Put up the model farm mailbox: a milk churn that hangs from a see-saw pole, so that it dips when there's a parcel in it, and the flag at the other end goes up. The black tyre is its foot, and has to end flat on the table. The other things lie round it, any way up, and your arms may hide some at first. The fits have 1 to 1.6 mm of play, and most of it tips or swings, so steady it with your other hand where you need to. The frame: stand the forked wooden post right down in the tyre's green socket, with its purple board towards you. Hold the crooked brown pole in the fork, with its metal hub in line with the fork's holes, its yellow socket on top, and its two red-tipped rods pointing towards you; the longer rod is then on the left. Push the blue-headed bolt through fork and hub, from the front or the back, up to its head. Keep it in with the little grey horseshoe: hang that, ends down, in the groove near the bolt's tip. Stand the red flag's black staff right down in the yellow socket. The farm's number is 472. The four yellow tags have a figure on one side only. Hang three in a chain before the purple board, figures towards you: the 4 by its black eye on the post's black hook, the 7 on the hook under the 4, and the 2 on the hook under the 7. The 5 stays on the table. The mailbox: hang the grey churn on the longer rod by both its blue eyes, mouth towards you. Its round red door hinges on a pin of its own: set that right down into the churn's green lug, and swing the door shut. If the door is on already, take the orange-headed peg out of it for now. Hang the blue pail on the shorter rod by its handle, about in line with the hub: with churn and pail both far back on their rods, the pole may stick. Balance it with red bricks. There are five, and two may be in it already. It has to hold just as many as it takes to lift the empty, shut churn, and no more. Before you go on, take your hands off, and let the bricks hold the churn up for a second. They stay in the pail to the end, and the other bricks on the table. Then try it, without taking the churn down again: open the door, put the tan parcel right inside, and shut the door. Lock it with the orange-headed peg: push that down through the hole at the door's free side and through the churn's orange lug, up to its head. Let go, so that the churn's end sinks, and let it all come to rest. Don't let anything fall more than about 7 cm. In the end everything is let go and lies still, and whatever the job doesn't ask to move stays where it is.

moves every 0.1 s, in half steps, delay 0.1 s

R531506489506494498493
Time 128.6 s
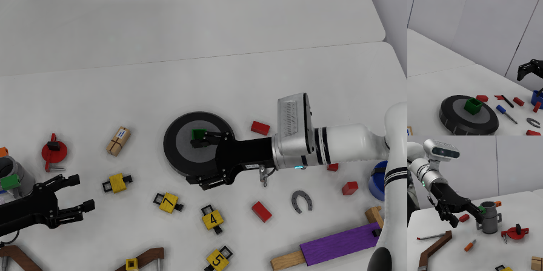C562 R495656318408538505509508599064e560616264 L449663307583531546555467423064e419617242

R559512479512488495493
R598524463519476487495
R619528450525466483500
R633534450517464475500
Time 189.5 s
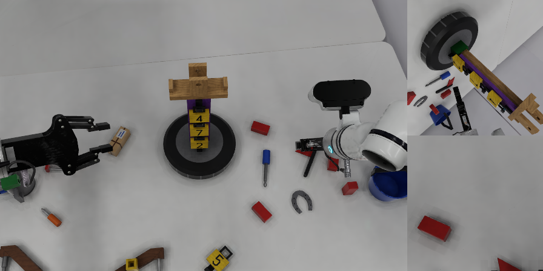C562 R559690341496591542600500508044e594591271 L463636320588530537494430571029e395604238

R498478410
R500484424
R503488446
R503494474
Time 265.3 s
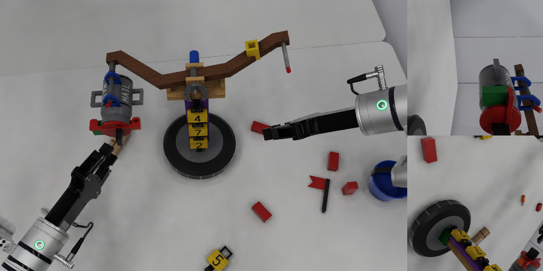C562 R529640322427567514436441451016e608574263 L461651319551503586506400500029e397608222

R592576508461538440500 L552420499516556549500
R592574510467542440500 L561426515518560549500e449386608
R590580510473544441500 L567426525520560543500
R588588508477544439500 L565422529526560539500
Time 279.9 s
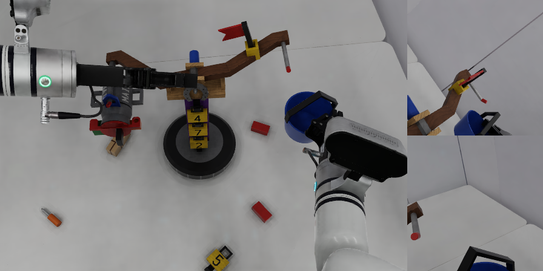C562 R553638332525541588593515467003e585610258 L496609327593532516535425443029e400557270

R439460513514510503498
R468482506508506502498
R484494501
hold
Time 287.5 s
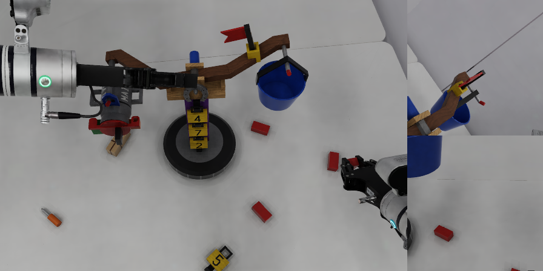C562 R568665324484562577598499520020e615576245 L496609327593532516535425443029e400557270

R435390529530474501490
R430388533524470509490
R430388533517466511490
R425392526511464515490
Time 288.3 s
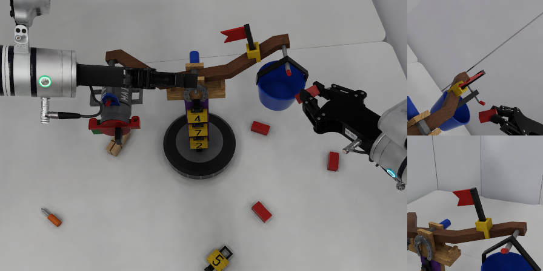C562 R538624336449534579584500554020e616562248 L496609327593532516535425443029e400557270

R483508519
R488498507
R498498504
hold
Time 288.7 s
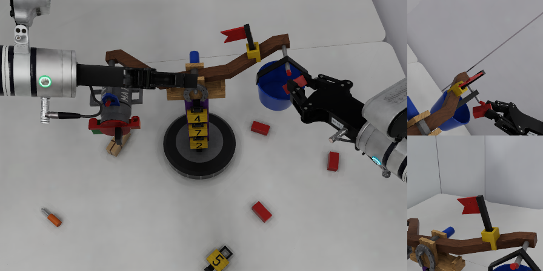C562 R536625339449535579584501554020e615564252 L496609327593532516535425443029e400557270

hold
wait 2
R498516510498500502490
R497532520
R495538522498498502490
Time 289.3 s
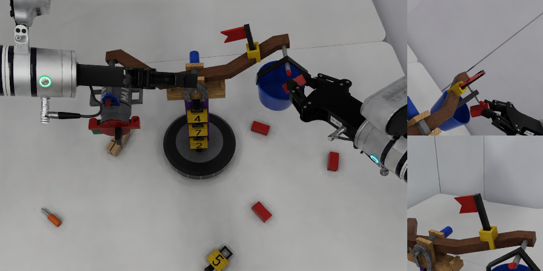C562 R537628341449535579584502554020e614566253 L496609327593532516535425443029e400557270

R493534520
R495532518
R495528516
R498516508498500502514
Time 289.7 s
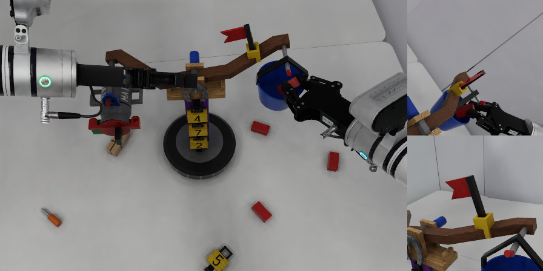C562 R536634344448535578584502554020e613572254 L496609327593532516535425443029e400557270

R498504502498500500507
hold
hold
hold
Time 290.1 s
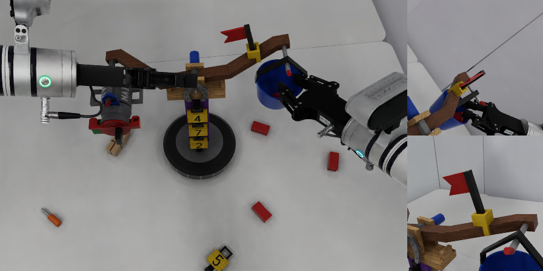C562 R536636345448536578584503554026e612574255 L496609327593532516535425443029e400557270

hold
hold
R500482490
R501464480
R503452474
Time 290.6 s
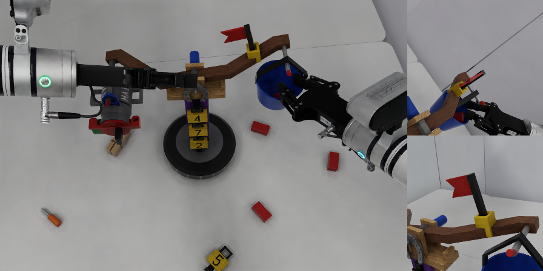C562 R535633344448536578584503555026e613571254 L496609327593532516535425443029e400557270

R505450472
R507458474
R507464478
R505480488
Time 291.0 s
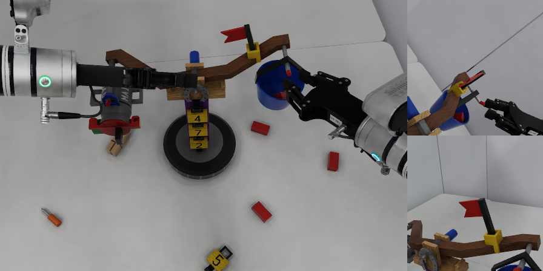C562 R535624338448536577584503555026e615562252 L496609327593532516535425443029e400557270

R504494498
R504502500
hold
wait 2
R508526490502504502510
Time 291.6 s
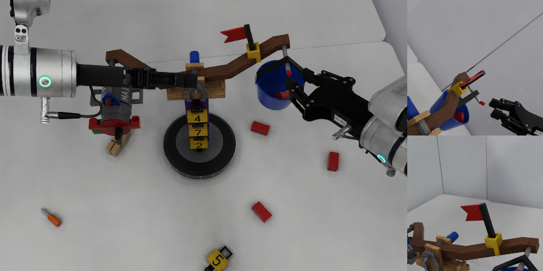C562 R536622337448536578584503555026e615561251 L496609327593532516535425443029e400557270

R517550479506508502510
R534590470506522502507
R545608472506536502500
R555618475494552502500
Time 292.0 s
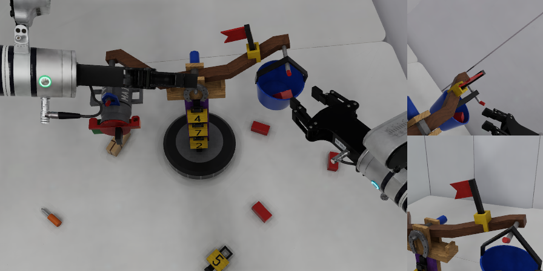C562 R543637333460532586591499542036e613578245 L496609327593532516535425443029e400557270

R561612481486562499500
R561612471474560501500
R558614459468552500500
R556612451466542500500
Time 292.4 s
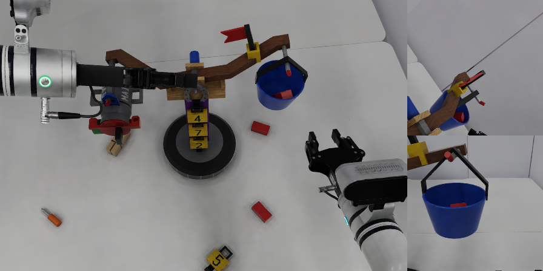C562 R557660328498546589600499503036e605598240 L496609327593532516535425443029e400557270

R553610447464536502500e473530511
R544604456466528504500e483514523
R532596470470520505500
R519576487478514505500
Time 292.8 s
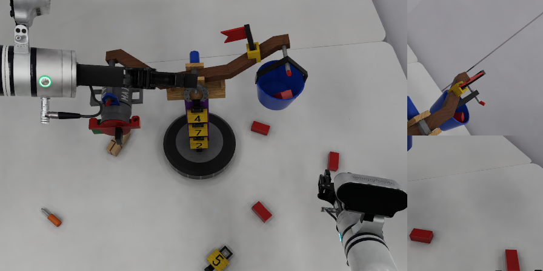C562 R567682318515566574598499481036e600604241 L496609327593532516535425443029e400557270

R506556500486508505500
R498526506494502504500
R498508502
hold
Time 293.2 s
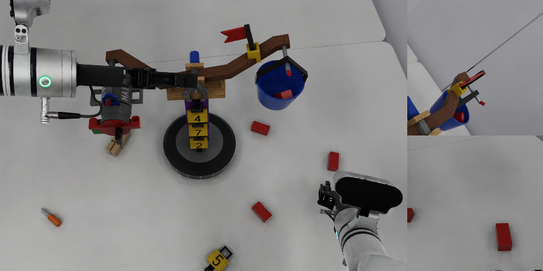C562 R568689318515571569598500478036e599605244 L496609327593532516535425443029e400557270

hold
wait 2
R504510532
R513522563
R514526573
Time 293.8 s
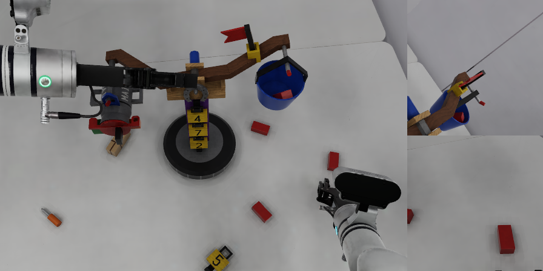C562 R569691322515571568598500478036e598605246 L496609327593532516535425443029e400557270

R507532562
R502532546
R500528532e480502531
R497516514e489500521
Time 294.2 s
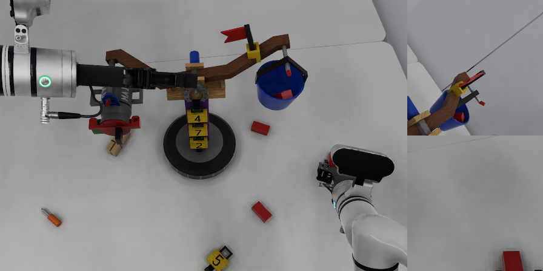C562 R572697334516571569597500478036e594606253 L496609327593532516535425443029e400557270

R498504506
R496500500500498500474
R498502500500500500474
R498502500500500500483
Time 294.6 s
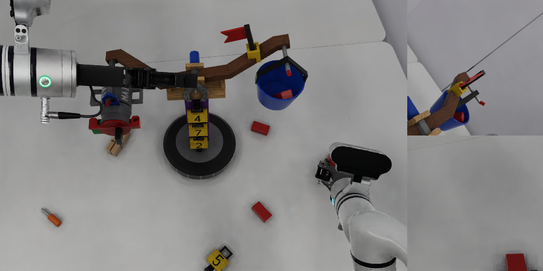C562 R572698335515571569598500478020e594605255 L496609327593532516535425443029e400557270

R498500500500500500491
R498500498500500500491
R500500500500500500491
R500502500
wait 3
R500478498
R500456498
R494426502498502502490
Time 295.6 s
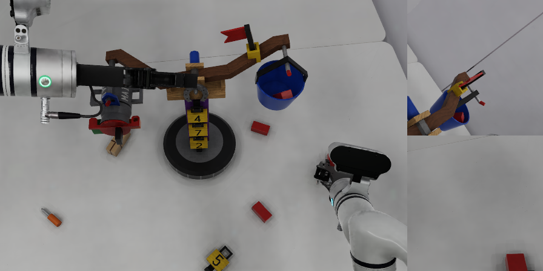C562 R570696334515571568598501478020e595604256 L496609327593532516535425443029e400557270

R486408503496502502490
R464388502490500509490e527416561
R450382496485498513490e524394575
R440376499483494515490
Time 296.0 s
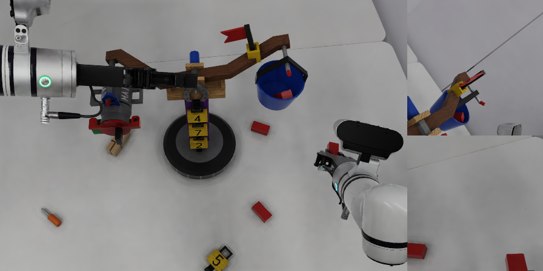C562 R564678332511577563597505477020e600592263 L496609327593532516535425443029e400557270

R432380495479494519490
R428382490479498515490
R428384488480504509490e461392566
R424382492486514499490e420402582
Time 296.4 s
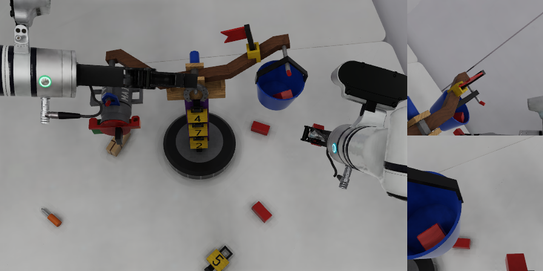C562 R548652329500588547596513476020e596569278 L496609327593532516535425443029e400557270

R428378502492524492490
R427390518494524490490
R433404529494524490490
R452446536494516494490
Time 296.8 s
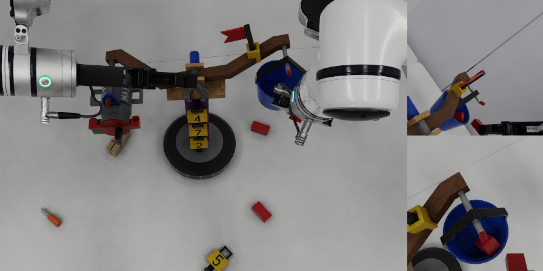C562 R536630332515590541590505457020e578556291 L496609327593532516535425443029e400557270

R466484538494508500490
R491504520
R496502506
hold
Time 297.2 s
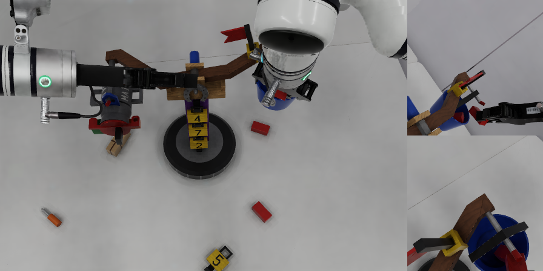C562 R532629336516591538588504454020e569554294 L496609327593532516535425443029e400557270

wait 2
R497510512502500498490
R497520522
R497524524
R499524524502500498490
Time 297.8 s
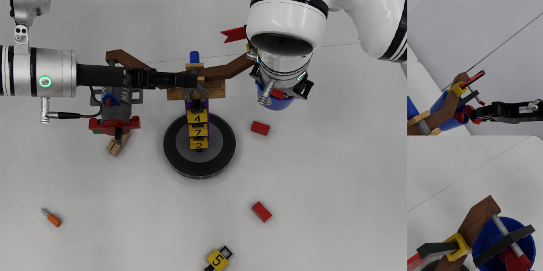C562 R531631340517591539589503454020e567555294 L496609327593532516535425443029e400557270

R501524522
R499522518
R500512510500500500514
R502504502500500500507
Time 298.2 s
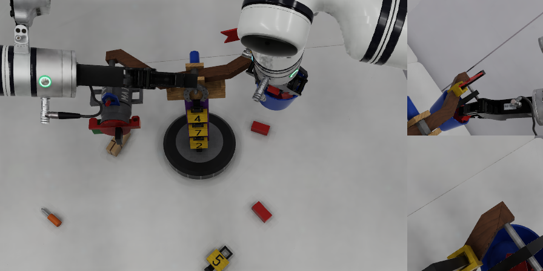C562 R530635343518590540589503454021e566558295 L496609327593532516535425443029e400557270

hold
hold
hold
hold
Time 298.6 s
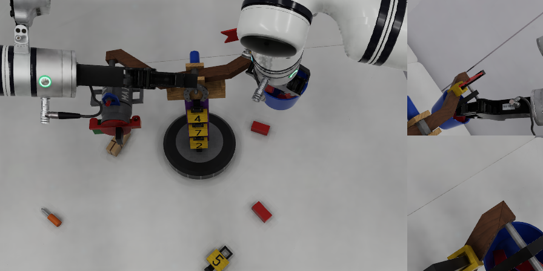C562 R531635343518590540589503454026e566558295 L496609327593532516535425443029e400557270

hold
R503482482
R504462462
R504456456
R504456462
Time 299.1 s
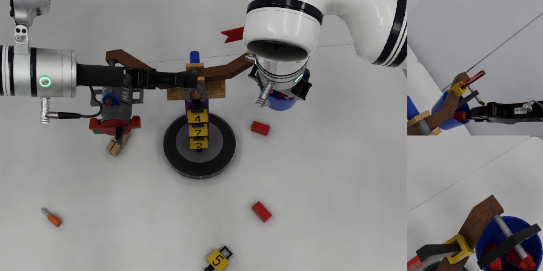C562 R531630337517590539589503454026e568555294 L496609327593532516535425443029e400557270

R503474478
R502490494
hold
hold
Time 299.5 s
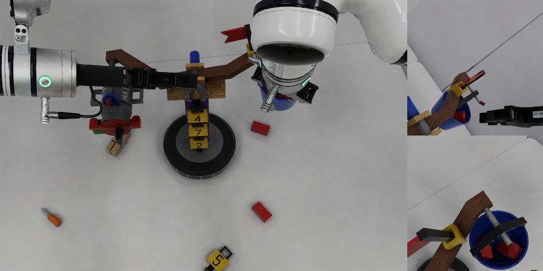C562 R531627335517590540589503454026e569553294 L496609327593532516535425443029e400557270

hold
R501526484491508512510
R500552468483514523510
R505578448470530543507
R503590436461544560500
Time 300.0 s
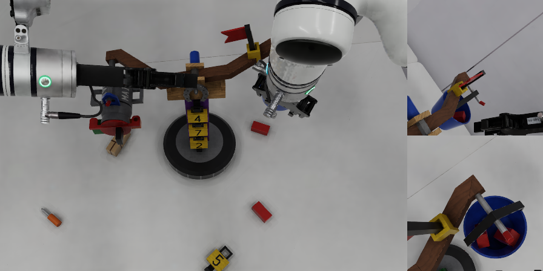C562 R530635329504596528582513445036e578559290 L496609327593532516535425443029e400557270

R507586432459558564500
R507578430461566564500
R507568430467572560500
R512568428469576557500
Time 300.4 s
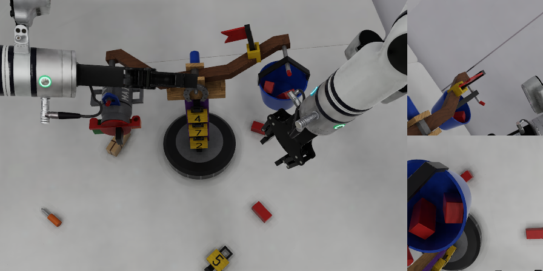C562 R530651315467594509539523411036e598574274 L496609327593532516535425443029e400557270

R515566431477578553500
R519564433480582549500
R527568437484582541500
R533568450488584537500
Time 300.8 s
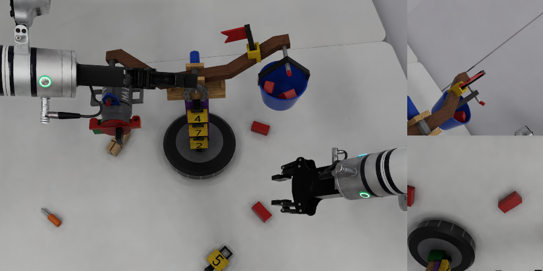C562 R532662305446581521485516402036e609586247 L496609327593532516535425443029e400557270

R530574461490582532500
R525580473493582526500e437558353
R506566494497560518500e429558400
R496552506500538510500
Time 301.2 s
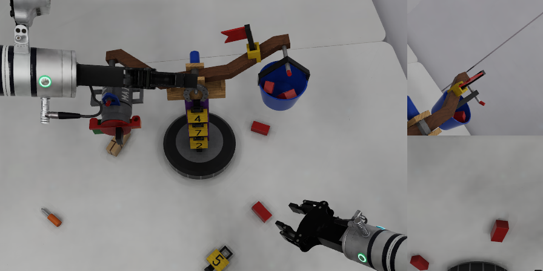C562 R538678298451572549430501428036e602599215 L496609327593532516535425443029e400557270

R493524514502522504500
R496508504500508502500
Re504498504
hold
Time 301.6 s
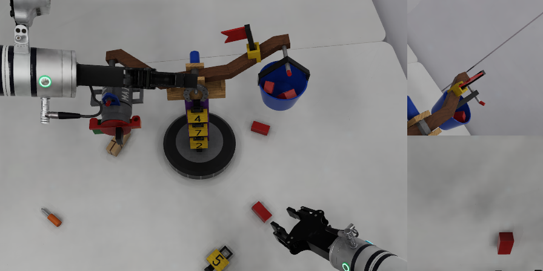C562 R537681300454571554424499435036e595604209 L496609327593532516535425443029e400557270

hold
hold
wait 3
R494530508
R487562515
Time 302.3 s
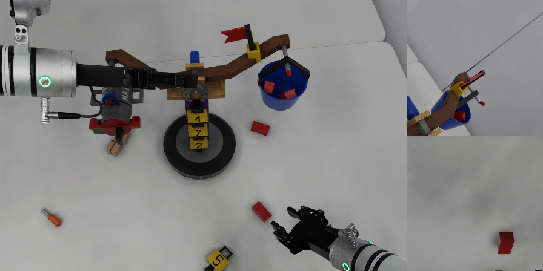C562 R537682300454571554424500435036e595605210 L496609327593532516535425443029e400557270

R477568523
R474560531
R473542529
R477528523
